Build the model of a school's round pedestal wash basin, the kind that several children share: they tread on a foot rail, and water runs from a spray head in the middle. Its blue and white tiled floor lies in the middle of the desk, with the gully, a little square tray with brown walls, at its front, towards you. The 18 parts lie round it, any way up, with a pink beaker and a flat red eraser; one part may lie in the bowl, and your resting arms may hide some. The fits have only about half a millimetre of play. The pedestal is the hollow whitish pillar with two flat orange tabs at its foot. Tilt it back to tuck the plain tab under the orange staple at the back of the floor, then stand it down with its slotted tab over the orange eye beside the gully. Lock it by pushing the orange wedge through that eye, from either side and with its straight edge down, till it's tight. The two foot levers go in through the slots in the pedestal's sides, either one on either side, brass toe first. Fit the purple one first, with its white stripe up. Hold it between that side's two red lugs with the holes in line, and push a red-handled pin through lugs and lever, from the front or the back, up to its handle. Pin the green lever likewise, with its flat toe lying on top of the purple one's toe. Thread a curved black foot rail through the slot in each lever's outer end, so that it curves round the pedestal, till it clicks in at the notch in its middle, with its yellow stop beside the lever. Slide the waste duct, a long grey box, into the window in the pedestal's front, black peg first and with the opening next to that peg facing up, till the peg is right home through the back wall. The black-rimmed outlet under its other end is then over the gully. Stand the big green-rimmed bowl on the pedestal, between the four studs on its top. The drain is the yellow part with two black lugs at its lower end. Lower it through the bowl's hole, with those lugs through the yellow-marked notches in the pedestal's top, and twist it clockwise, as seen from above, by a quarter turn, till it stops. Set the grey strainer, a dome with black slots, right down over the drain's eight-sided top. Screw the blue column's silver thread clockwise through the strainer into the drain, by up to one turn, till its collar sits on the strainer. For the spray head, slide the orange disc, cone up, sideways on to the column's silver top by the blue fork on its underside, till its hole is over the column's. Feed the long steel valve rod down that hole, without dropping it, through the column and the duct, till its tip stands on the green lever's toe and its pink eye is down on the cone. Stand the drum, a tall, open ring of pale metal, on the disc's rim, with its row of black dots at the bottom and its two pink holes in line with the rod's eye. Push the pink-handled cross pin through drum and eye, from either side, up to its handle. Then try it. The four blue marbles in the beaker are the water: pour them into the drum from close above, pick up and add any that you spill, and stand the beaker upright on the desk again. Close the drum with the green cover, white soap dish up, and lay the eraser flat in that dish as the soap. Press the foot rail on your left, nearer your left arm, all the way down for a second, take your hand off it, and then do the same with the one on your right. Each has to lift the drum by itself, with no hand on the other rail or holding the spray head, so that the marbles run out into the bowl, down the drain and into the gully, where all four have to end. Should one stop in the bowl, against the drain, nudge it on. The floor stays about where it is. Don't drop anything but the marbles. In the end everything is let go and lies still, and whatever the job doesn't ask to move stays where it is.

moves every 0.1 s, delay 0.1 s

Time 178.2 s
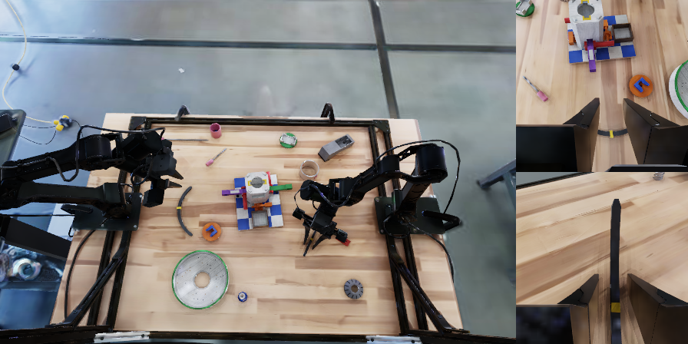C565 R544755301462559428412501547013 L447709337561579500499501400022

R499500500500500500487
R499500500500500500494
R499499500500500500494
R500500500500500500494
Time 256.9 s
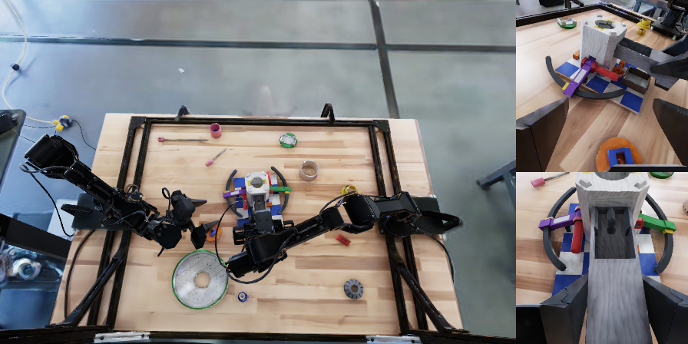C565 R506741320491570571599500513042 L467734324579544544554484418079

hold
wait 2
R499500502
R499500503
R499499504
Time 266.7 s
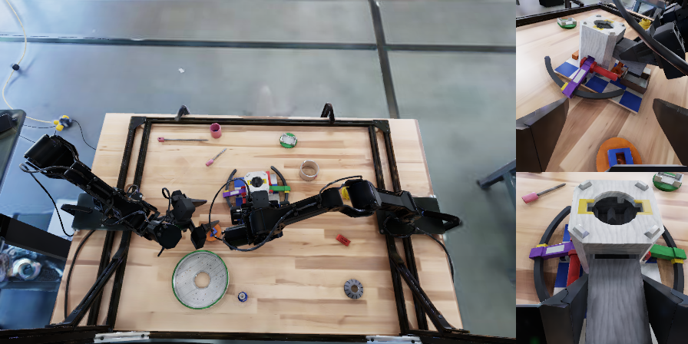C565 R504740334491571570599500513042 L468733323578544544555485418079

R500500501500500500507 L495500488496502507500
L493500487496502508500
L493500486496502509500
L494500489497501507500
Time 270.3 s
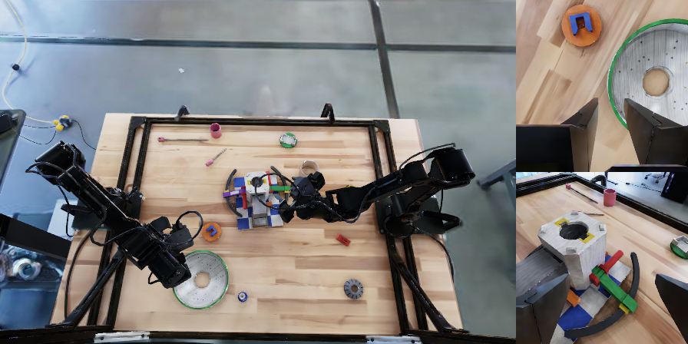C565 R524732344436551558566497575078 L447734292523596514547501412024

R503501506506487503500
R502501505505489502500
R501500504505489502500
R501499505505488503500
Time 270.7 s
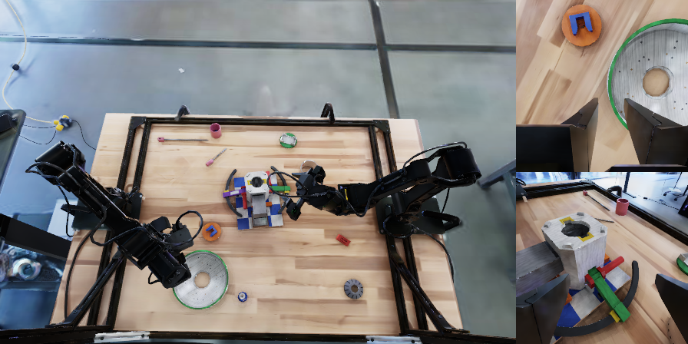C565 R525732346426545550553494584078 L447734292523596514547501412024

R500499504505489503500
R499499504505490502500
R499499504505490502500
R500500504505490502500
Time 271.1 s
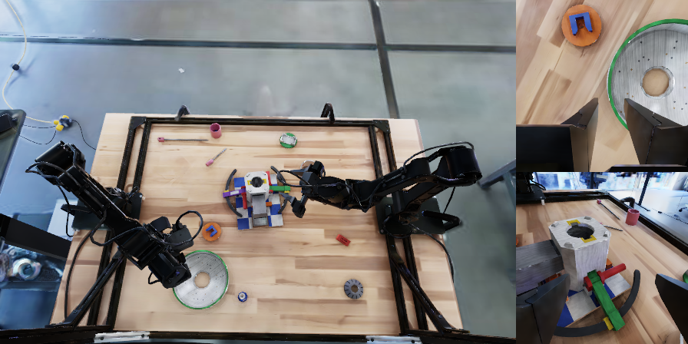C565 R525732348418539541540489591078 L447734292523596514547501412024

R500500503503493501500
R500501502502493501500
R499502503502493501500
R500503503503492501500
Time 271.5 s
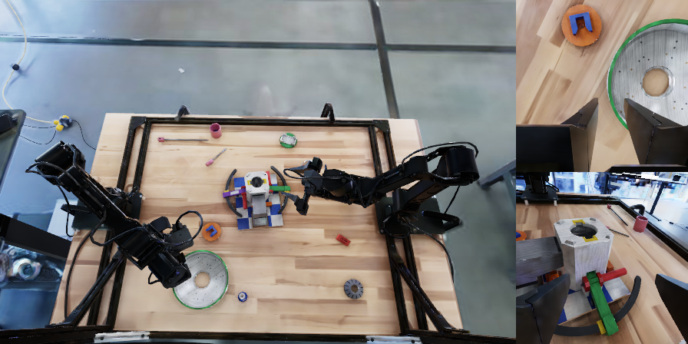C565 R525732349413537533530486594078 L447734292523596514547501412024

R499502504503492501500
R500501503502495500500
R500502501501496500500
R500503502500496500500
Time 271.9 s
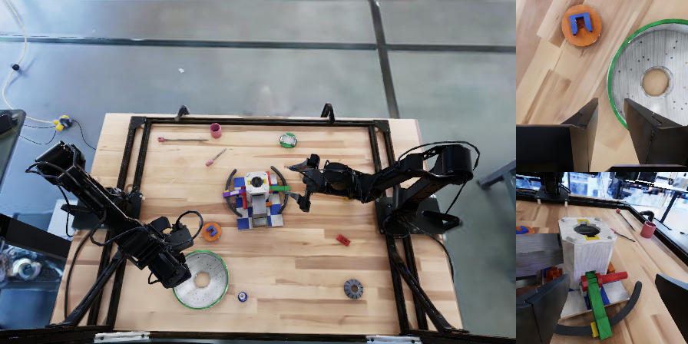C565 R525733350411536527523484596078 L447734292523596514547501412024

R500503503500495500500
R499502502500496500500
R500502501
hold
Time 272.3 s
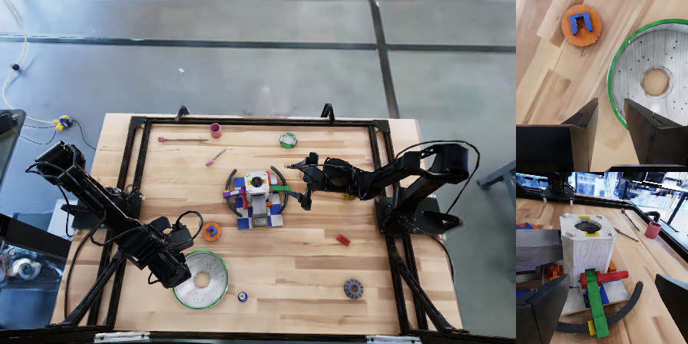C565 R525734351409536522518484597078 L447734292523596514547501412024

hold
hold
L501504500
L502509501500501500500
L503514502
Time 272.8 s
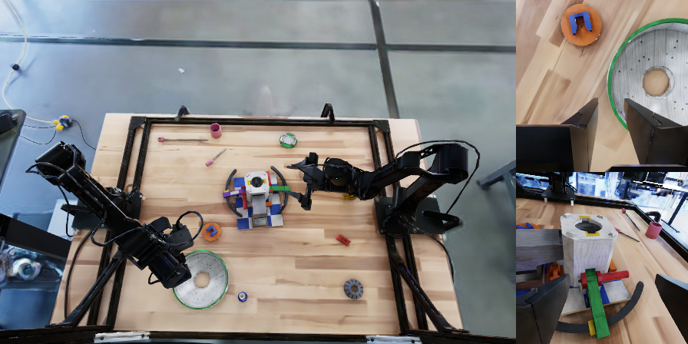C565 R525734351409535522518484597078 L447736292523596514547501412024

L504517503500502500500
L504517502
L504517502
L504514502
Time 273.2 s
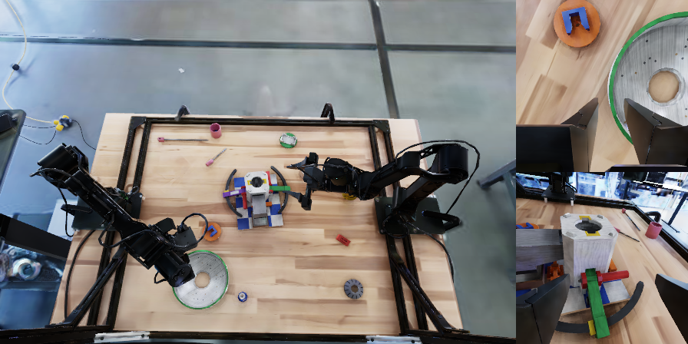C565 R525734351409535522518484597078 L449742292524596513545501411024

L503513502
L502511501
L502510502
L502506501
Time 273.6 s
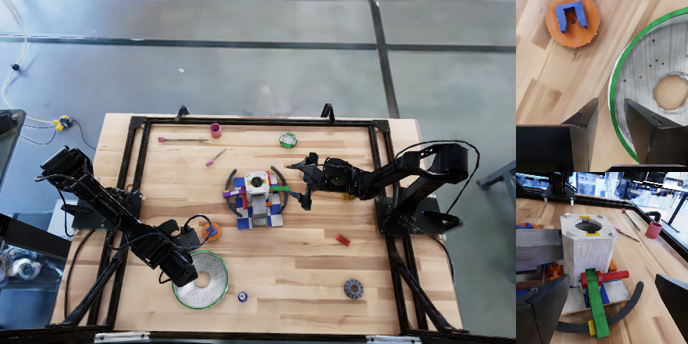C565 R525734351409535522518484597078 L450747293524596513546501411024

L501505501
L501506501
L501504500
L501504500
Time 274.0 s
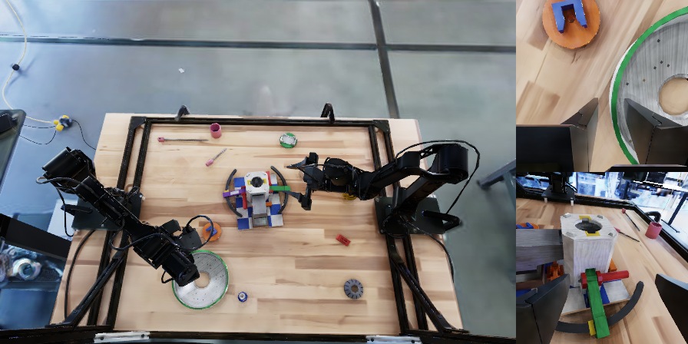C565 R525734351409535522518484597078 L450749293524596513546501411024

L501505501
L500505501
L500504501
L502503500
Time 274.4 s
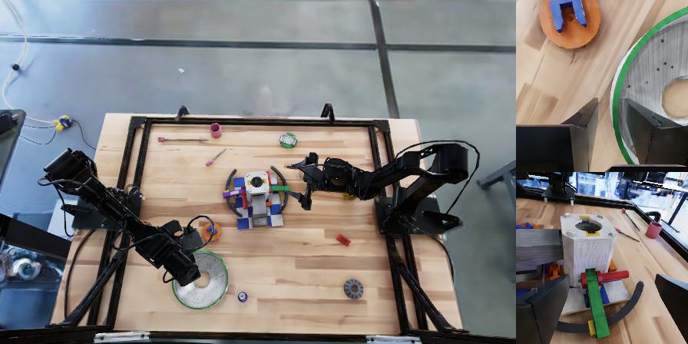C565 R525734351409535522518484597078 L451751294524596513546501411024

L501503500500500500477
L500501501500500500477
L500500500500500500488
hold
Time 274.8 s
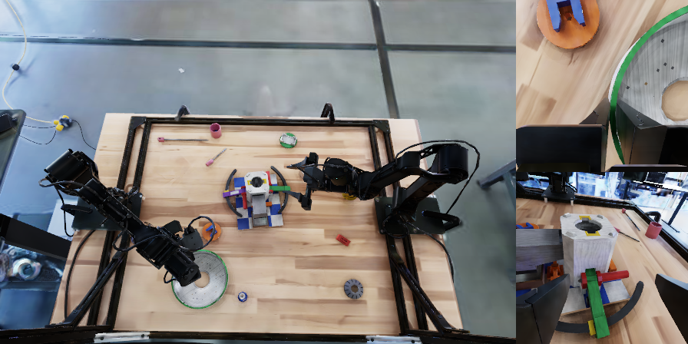C565 R525734351409535522518484597078 L451751294524596513546501411005

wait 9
L500495500
L500490500
L502480502
L504472503500499500496
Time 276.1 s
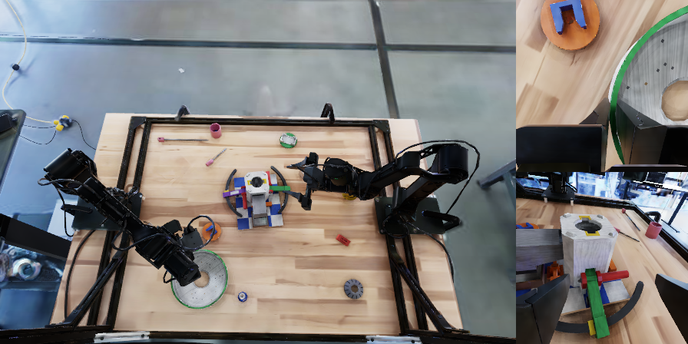C565 R525734351409535522518484597078 L451748294523596513546501411005

L512476508500495500496
L518483512500493500496
L523486518500491500496
L525485521500491500496
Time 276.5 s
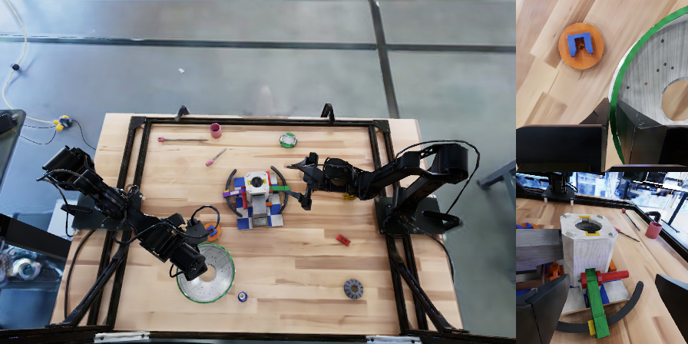C565 R525734351409535522518484597078 L458739298522596516553502415005

L516490513500494500496
L515491515500494500496
L518489520500492500496
L517490519500493500496
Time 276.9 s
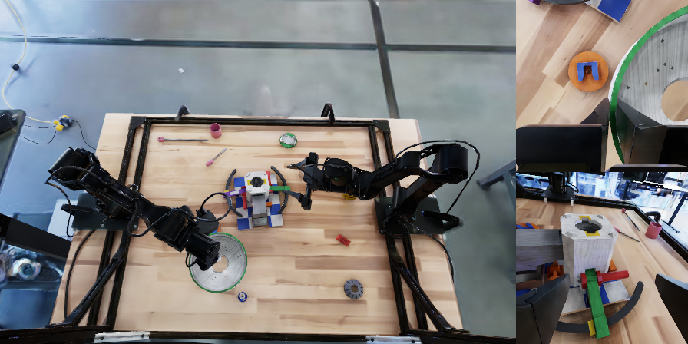C565 R525734351409535522518484597078 L466735305520596518562501422005

L516490520500493500496
L517488524500492500496
L515489522500493500496
L514490522500493500496
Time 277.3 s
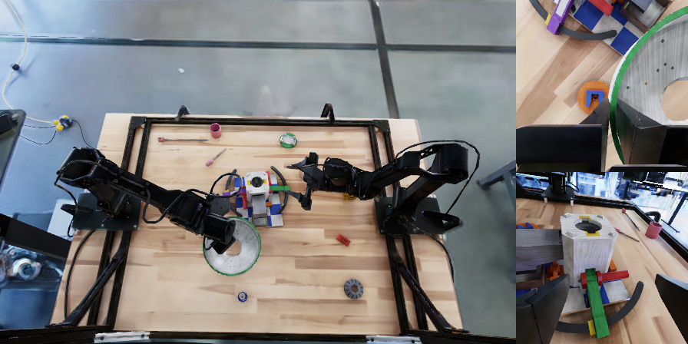C565 R525734351409535522518484597078 L472731314518596520570502428005

L514489527500492500496
L511490523500493500496
L510491524500493500496
L511490528500492500496
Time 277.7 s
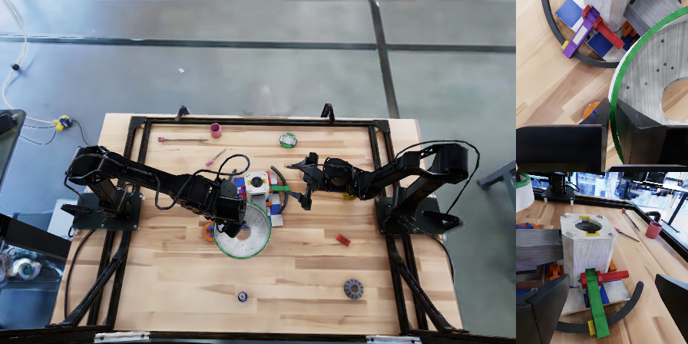C565 R525734351409535522518484597078 L477727323516596521576502435005

L509490526500493500496
L508490525500494500496
L507489530500493500496
L506491526500493500496
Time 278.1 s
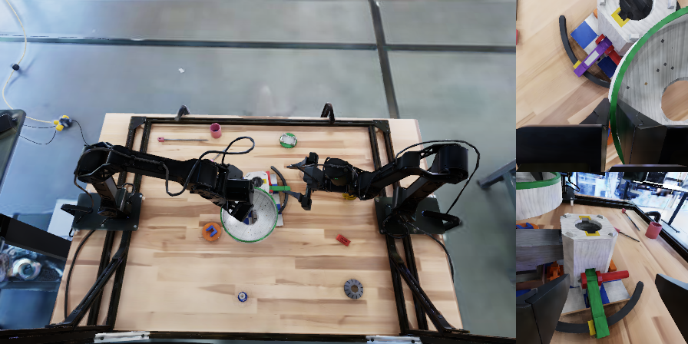C565 R525734351409535522518484597078 L481723334514596523582502443005

L505491526500493500496
L504490530500493500496
L503493524500494499496
L501493520500495500496
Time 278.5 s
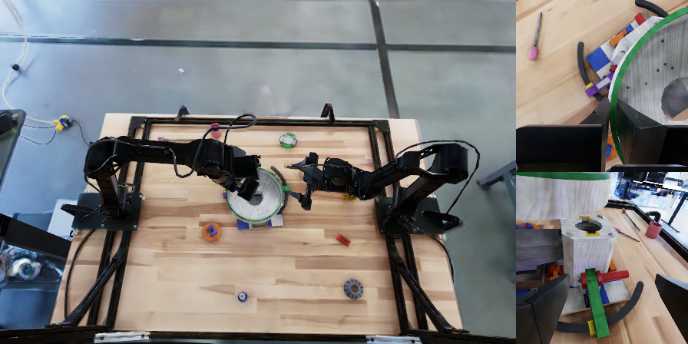C565 R525734351409535522518484597078 L483719345512596524587502452005

L501492521500495500496
L500494518500496500496
L500496514500497500496
L500495514500497500496
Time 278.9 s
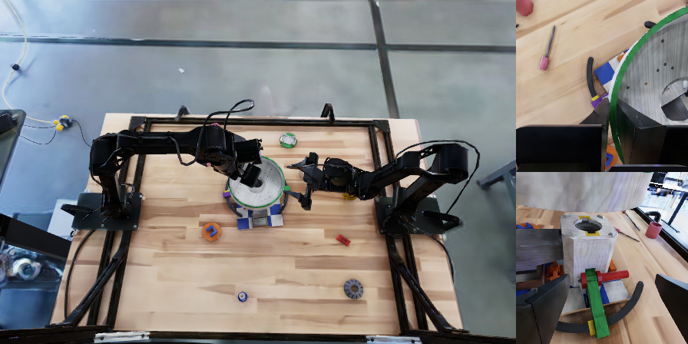C565 R525734351409535522518484597078 L484718351510596525590502456005

L500495513500497499496
L499499510500497499496
L499502509
L499502506
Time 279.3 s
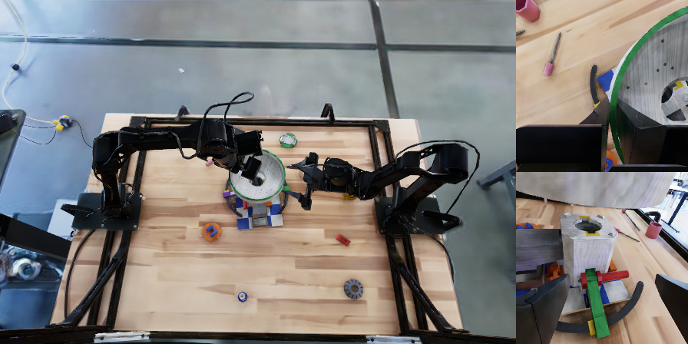C565 R525734351409535522518484597078 L484717356510596525592501460005

L500504502
L500507500
L500507500
L499505500
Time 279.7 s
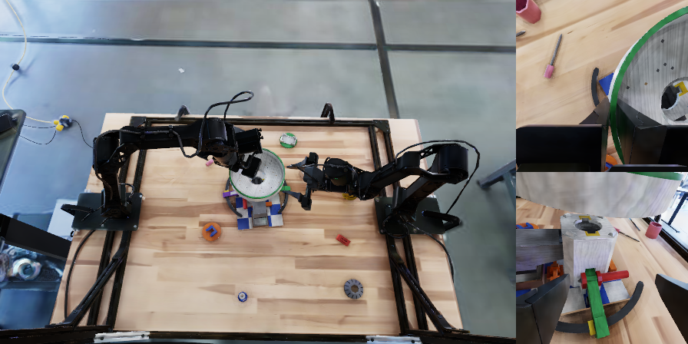C565 R525734351409535522518484597078 L484719357510596525592501460005

L500504500
L500505499
L500506499
L499504500
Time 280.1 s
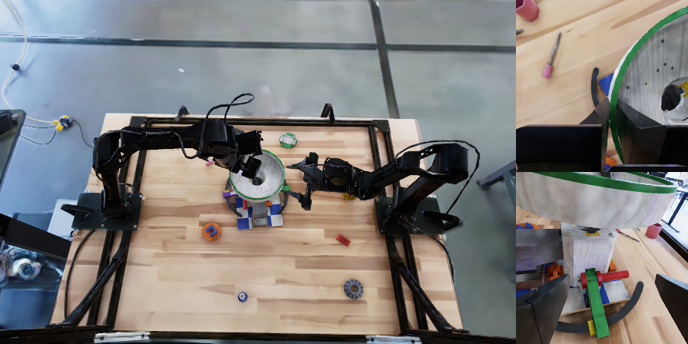C565 R525734351409535522518484597078 L484721357510596525592501460005

hold
hold
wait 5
L501502499
L501504499500499500496
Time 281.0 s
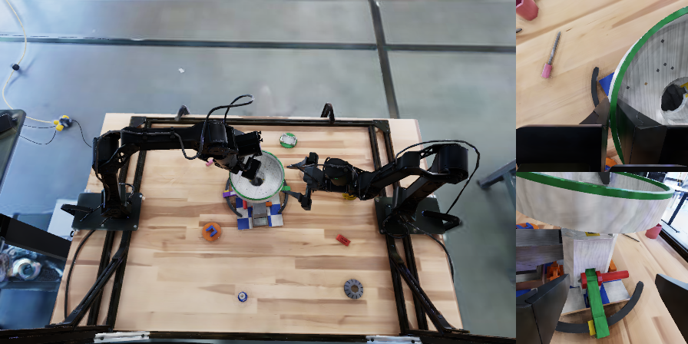C565 R525734351409535522518484597078 L484721357510596525592501460005

L500504499
L500504499
L500505499500499500496
L499504499
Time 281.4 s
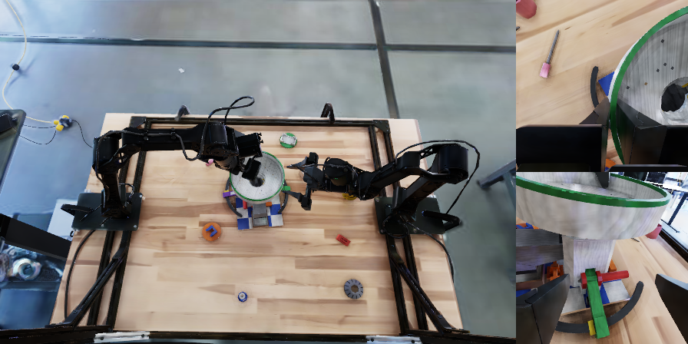C565 R525734351409535522518484597078 L484723357510596525592501461005

L500504501
L500505501
L500504500
L499505500
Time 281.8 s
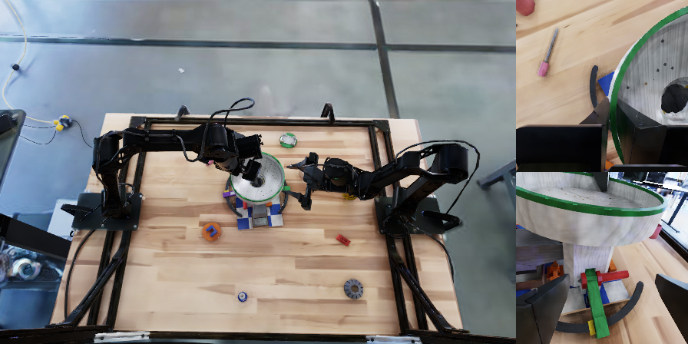C565 R525734351409535522518484597078 L484724357510596525592501461005

L500506500
L500505500
L500503500
L500500500
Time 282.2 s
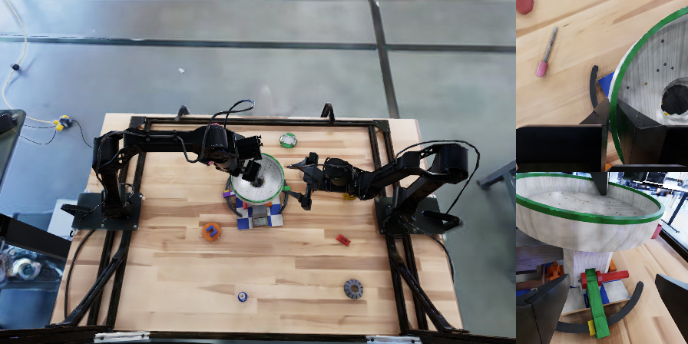C565 R525734351409535522518484597078 L484725357510596525592501461005

hold
hold
hold
hold
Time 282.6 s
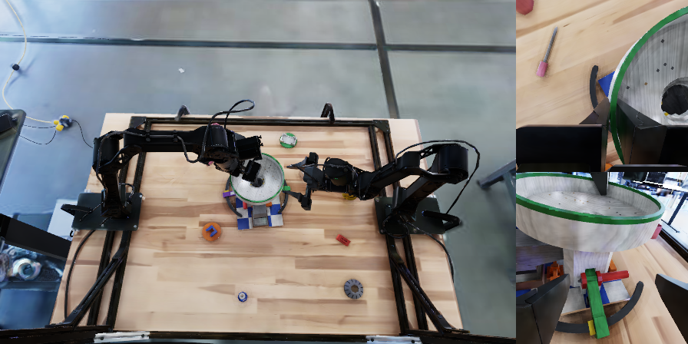C565 R525734351409535522518484597078 L484725357510596525592501461005

R504499500499502498500 L499501500500500500514
R508499500496504495500 L500500501500500500509
R512500500494506493500 L500500500500500500506
R515501500494506493500
R516501500494507493500
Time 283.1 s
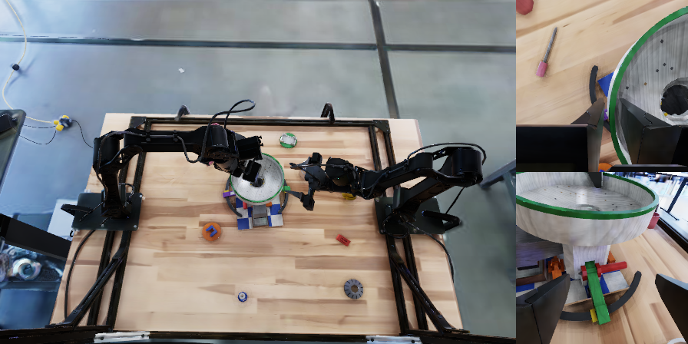C565 R529734351414544526523489597078 L484725357510596525592501461014

R511501500495505495500
R511501500495505494500 L499498499
R513501500495505493500 L499494498
R515502499494506493500 L500492498
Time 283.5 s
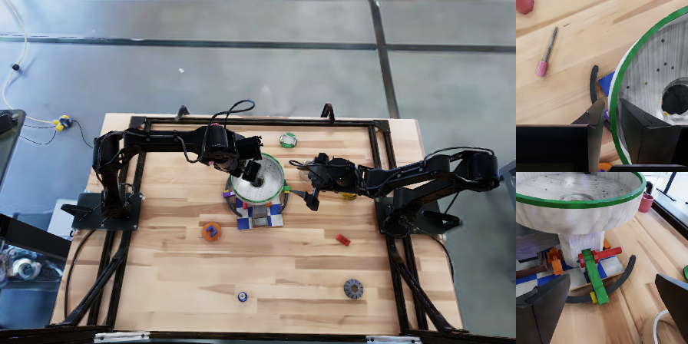C565 R534734351420554528529494595078 L483725356509596525592501461014

R512502500495505495500 L500493499
R511502500495505495500 L498491498500501499500
R512501500495505494500 L497488497
R513501499495505494500 L496486496500502499500
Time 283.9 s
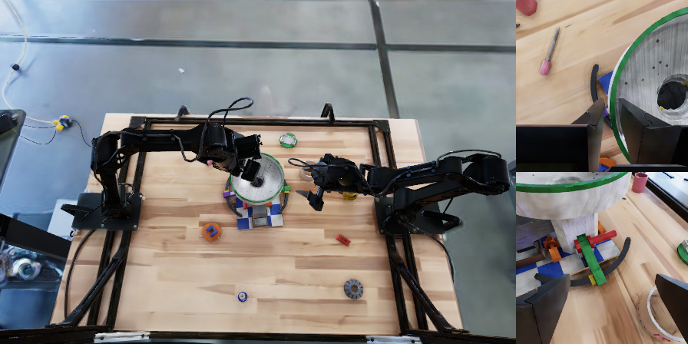C565 R539735351427561529536498593078 L483721356510596525592500461014

R513501499496504494500 L496486495500503500500
R510501499497503496500 L497488496
R511501500496504495500 L494490497499505499500
R513501500494506494500 L491491496499508498500
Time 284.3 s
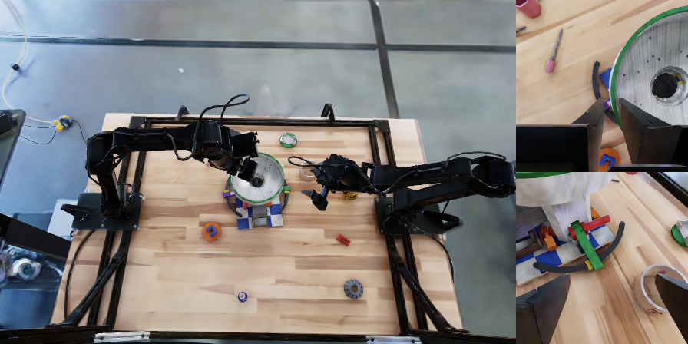C565 R544735350433568529541501591078 L481716354512596525590500457014

R514501500494506493500 L489491496499510498500
R514501500495506494500 L490492496499509498500
R514501499495505494500 L489493496499509498500
R514501499494506493500 L488493495500510497500
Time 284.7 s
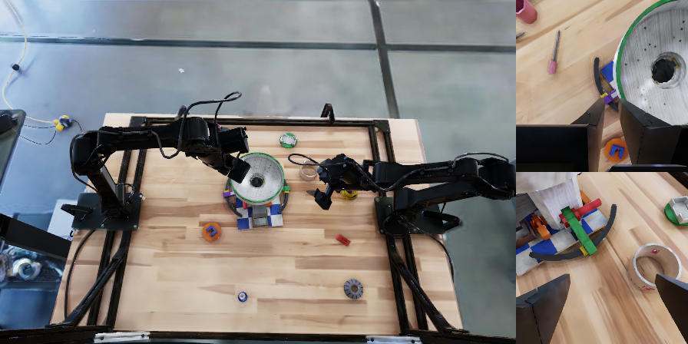C565 R549736349441576529548504587078 L477713352518596521584496446014

R515501499494506493500 L488493495500511497500
R513500499495505494500 L490494496500509498500
R513501500495505494476 L489496495500509498500
R514500500494506493476 L488495495500511497500
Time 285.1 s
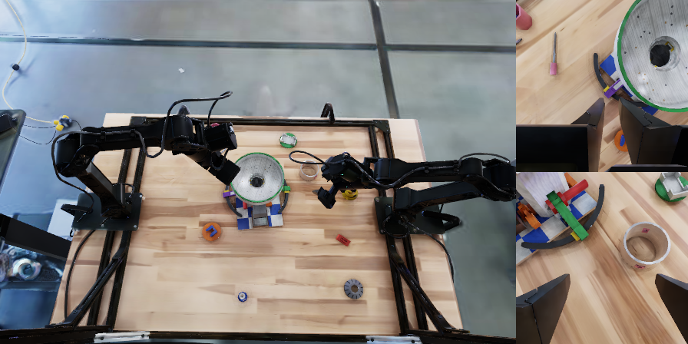C565 R555736349451583527555506583070 L472710351524595518576493435014

R515500499494507493485 L487495494500512497500
R512500499495505495500 L490496496501509497500
R512500499495505494500 L490497495501509497500
R514500500494506493500 L489497495501510497500
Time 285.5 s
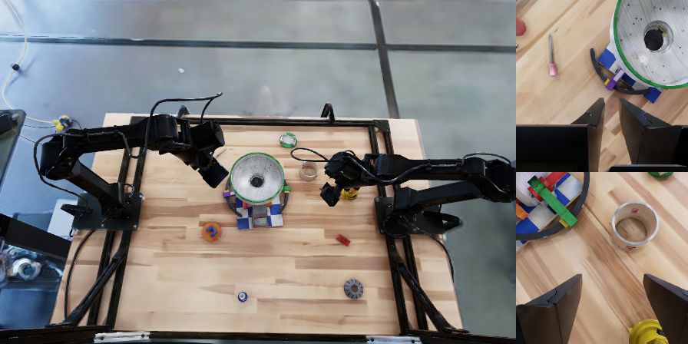C565 R560736349460588524562507578055 L468708349530594515566491426014

R516500499494507492500 L487497494502511497500
R512501499495505494500 L491498495501508497500
R511500499495505494500 L491498496501508497500
R514500500495506493500 L489498495502510496500
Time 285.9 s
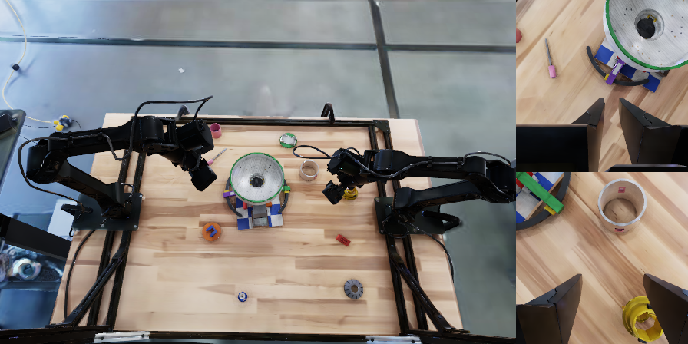C565 R565736348470593520569507572055 L464707347536592512556489418014

R516501500494507492500 L488499493503512496500
R511501500495505495500 L491499495502508497500
R511500499495505495500 L492500495502508497500
R514500499495505493500 L490500494503510496500
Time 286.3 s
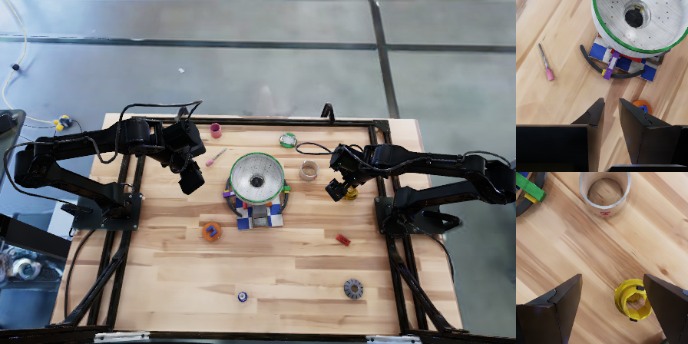C565 R570735348478597514575507566055 L459706345542590510544489411014

R515500499494506493500 L489501493503512496500
R510500500496504495500 L492500496502508497500
R508500499497504496500 L493501496502507498500
R508501499497504496500 L492501495503508497500
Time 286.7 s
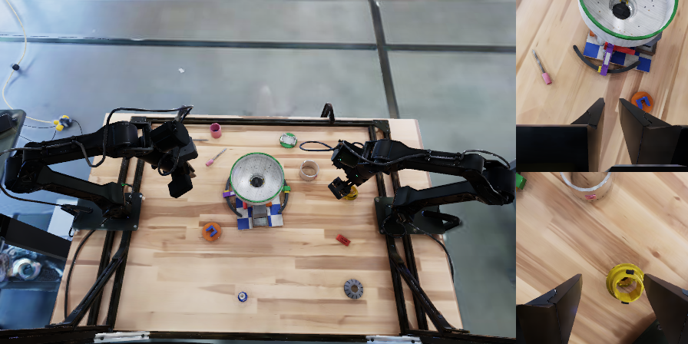C565 R575735347487599509579505561055 L456707343547588507532490406014

R509501499496504496500 L491502495503508497500
R508500499497503496500 L492502495503508497500
R505500499498501498500 L495502497502505498500
R504500500498501498500 L496501497502505498500
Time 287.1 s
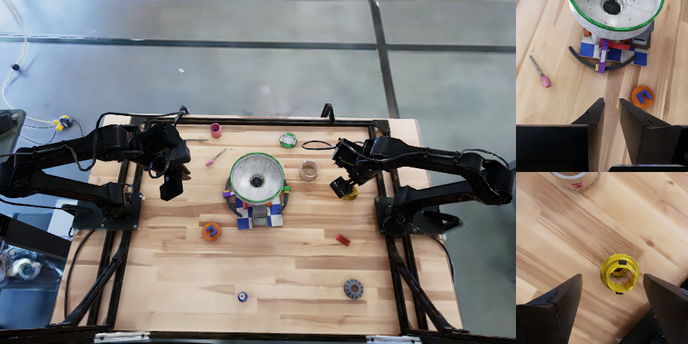C565 R578735347492600506582503557055 L453707341551586505521493402014

R505500500498502498500 L496501497502505498500
R505501499498502498500 L495502496502506497500
R505501499498502498500 L495501497502505497500
R504500500 L495502497502504498500
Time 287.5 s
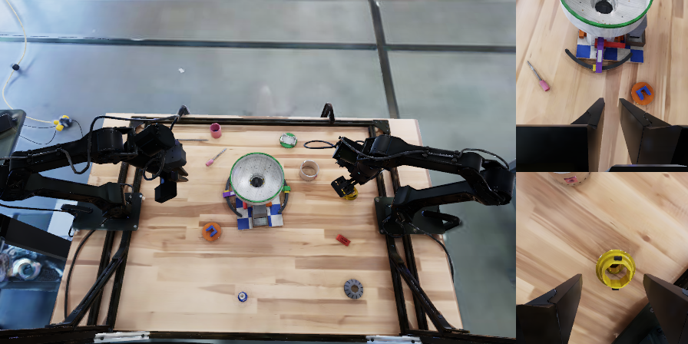C565 R579736347495600503584503555055 L451708340555584503514494401014

R504500500499501498500 L497501498502503499500
R503500500499501498500 L497501498502504499500
R503500500499502499500 L497501497502504498500
R504501499498502499500 L497502498502504498500
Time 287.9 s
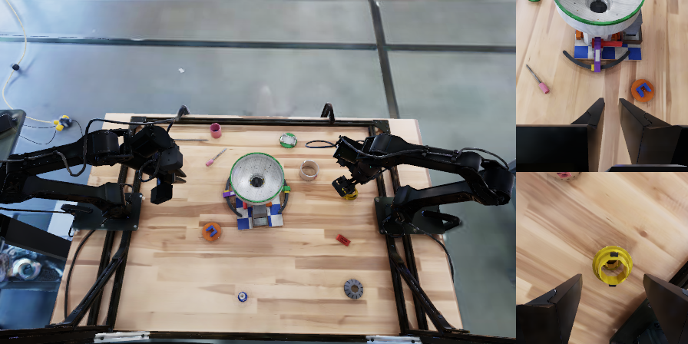C565 R581736347497600502585502553055 L449708339557582503509497400014

R504501499498501498500 L497502497502504498500
R504500499498501498500 L497501497502504498500
R503500500 L497501498501503499500
L497501498501503499500
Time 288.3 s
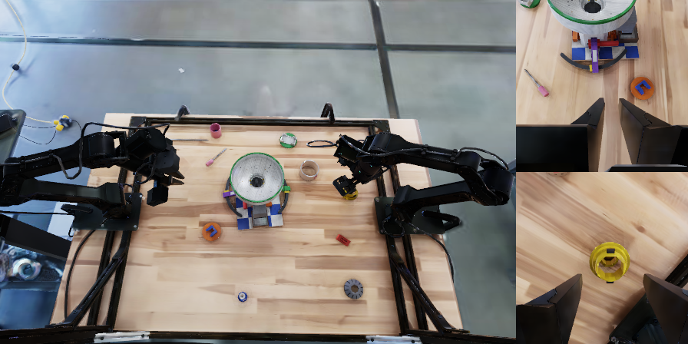C565 R582736346498600499586502551055 L448709338559581502504499400014

L497502498502504498500
L497503498502504498500
L498502498502504498500
L498500498
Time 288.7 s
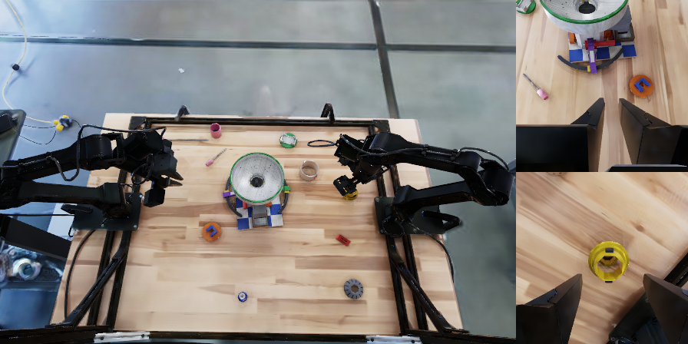C565 R582736346499600499586502551055 L447709337561579500499501400014

hold
hold
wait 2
R500503500
R499505500
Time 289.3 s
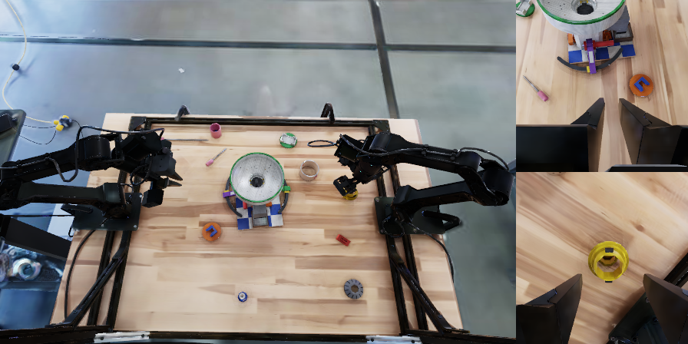C565 R582736346499600499586502551055 L447709337561579500498502400014

R500508500
R500509499
R501510499
R499508500
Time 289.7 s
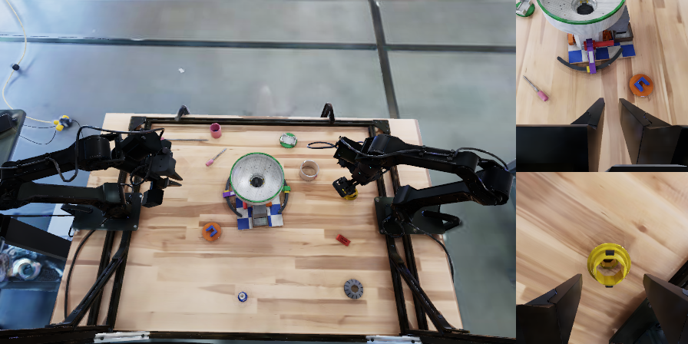C565 R582739346498600499586502552055 L447709337561579500498502400014

R499508500
R500507500
R501505499
R501504500
